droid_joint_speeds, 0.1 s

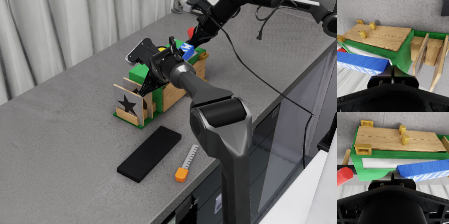R joints 17 103 -100 5 57 5, 453 -153 167, 53 19 -83, -20 98 10, 0. L joints -28 108 -92 -18 34 -17, 448 13 139, 54 -49 -68, 17 86 -48, 0. Camera -188 752 806, 49 -60 -63, -78 -63 0

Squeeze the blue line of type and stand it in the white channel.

[-0.03, 0.01, -0.04, 0.01, -0.04, -0.02, 1.00, 0.00, 0.04, -0.01, -0.07, -0.07, 0.03, 1.00]
